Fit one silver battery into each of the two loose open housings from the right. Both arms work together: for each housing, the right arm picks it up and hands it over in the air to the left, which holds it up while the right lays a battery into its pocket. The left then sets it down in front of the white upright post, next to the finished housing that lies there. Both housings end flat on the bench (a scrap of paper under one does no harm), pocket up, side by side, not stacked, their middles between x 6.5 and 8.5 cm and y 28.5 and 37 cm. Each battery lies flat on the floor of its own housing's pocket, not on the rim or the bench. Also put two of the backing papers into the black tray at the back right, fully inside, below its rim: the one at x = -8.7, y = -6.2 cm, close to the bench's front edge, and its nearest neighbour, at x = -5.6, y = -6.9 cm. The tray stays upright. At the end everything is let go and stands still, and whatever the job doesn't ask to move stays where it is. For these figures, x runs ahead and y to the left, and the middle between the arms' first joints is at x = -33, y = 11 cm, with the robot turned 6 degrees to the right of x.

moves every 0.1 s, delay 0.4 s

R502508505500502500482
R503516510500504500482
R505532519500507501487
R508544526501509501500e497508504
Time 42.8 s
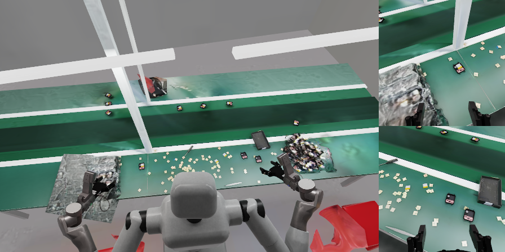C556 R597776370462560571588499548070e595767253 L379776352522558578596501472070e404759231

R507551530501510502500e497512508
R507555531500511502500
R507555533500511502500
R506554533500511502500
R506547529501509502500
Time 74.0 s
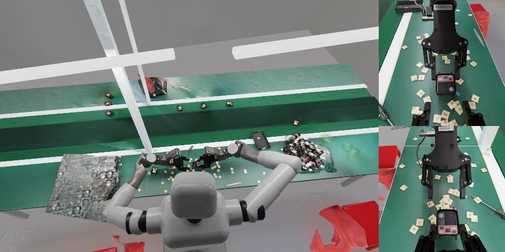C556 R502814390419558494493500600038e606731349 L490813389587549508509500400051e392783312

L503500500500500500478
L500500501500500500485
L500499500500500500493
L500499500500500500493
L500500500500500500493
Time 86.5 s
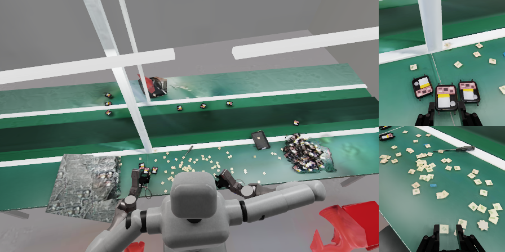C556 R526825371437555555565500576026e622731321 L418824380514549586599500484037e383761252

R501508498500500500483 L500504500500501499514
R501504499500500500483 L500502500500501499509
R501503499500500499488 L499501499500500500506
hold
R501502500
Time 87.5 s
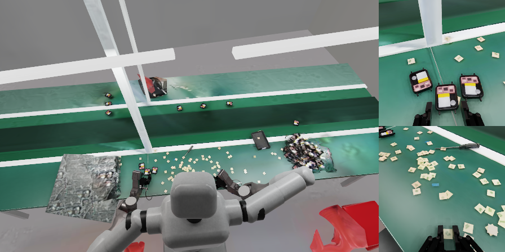C556 R524829371436554554565500576014e617731334 L418829380515549586599499483046e384763253

R502501500
R502502500
R502502500
hold
R501491500 L500488499
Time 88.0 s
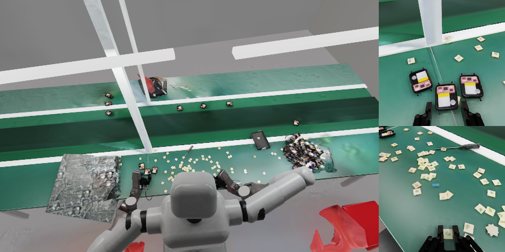C556 R524829371436554554565500576014e617731334 L418829380515549586599499483046e384763252

R501481500 L501475498501501500500
R512472512500503500500 L502471494505504500500
R523468524500505500500 L503476490507507499500
R538474541502510501500 L501490491504505499500
R549481549502511500500e494461504 L499498496
R558488554502511498500
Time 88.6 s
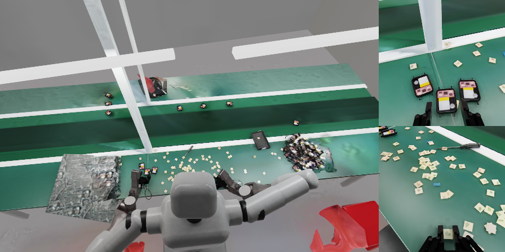C556 R526826370437557553564500577014e619728329 L418822379516547587598499482046e383760251

R556492550501510498500
R554493547500510498500
R554493546500510498500e503496488
R553493546501510498500e506505484
R553492548501511499500
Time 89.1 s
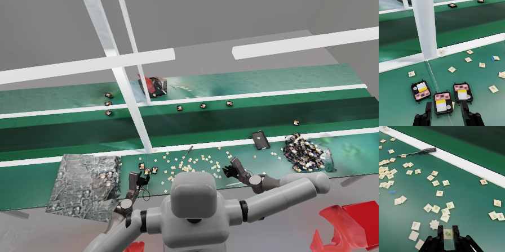C556 R547820388446558561576502565014e621716322 L418817377522542588597499477046e383755248

R552492547501511499500
R552492547501511499500
R552493546500511499500
R553494545500511499500e508534488
R553494544500511500500e504530498
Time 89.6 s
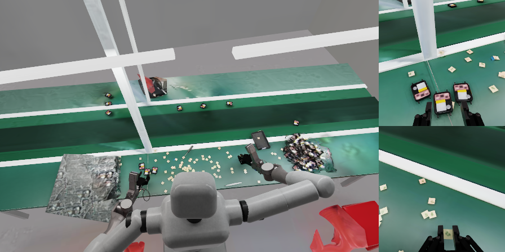C556 R575818409460561568587501550014e621715318 L418817377522542588597499476046e383755248

R553494543500511501500
R542503533499509499500
R531510525499506497500
R518518517
R512523514
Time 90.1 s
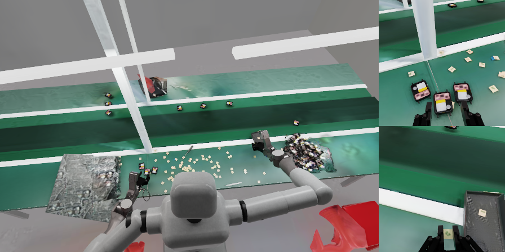C556 R604815432475562574595502530014e622725319 L418817377522542588597499476046e383755248

R506525508e491514521
R504522506e492515515
R501512503500499500514
R499504501500499500510
R499499502500500500507
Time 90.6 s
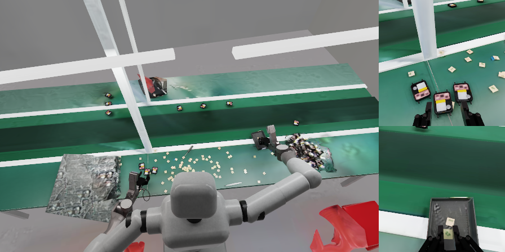C556 R614821441481563575597500525014e617724332 L418817377522542588597499476046e383755248

R499498502
R499497502
R499497502
R499498502
hold
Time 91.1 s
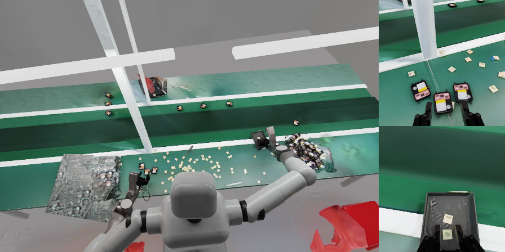C556 R615826441481564574597500525024e616727336 L418817377522542588597499476046e383755248

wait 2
R499488500
R500476500
R503466489
R506463478
R505471477
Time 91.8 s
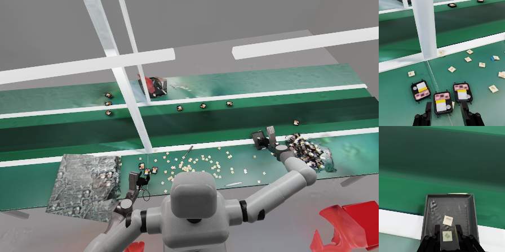C556 R615825442481564574597500525024e616727334 L418817377522542588597499476046e383755248

R503478483503501502500
R501489491
R498494499502501503500
R498498501
hold
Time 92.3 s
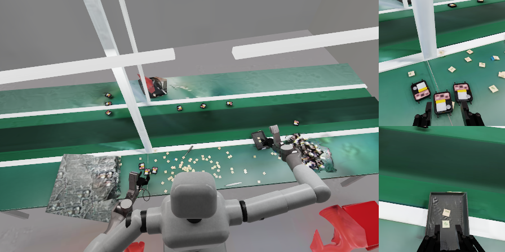C556 R617813434481565574597498526024e623726318 L418817377522542588597499476046e383755248

hold
R500502498
hold
hold
hold
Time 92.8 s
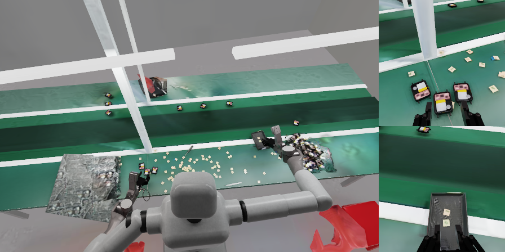C556 R617810433481563575597500525024e624731311 L418817377522542588597499476046e383755248

hold
hold
hold
hold
hold
hold
